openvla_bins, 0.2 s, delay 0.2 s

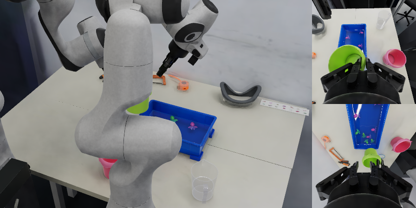R 27 -130 1544, -45 57 68, -41 55 -73, 40. L -99 -27 1559, 46 81 36, -41 55 -73, 13. Camera 1130, 0 -80 -60

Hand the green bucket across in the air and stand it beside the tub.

128 128 128 128 128 128 120 109 143 161 128 128 128 0
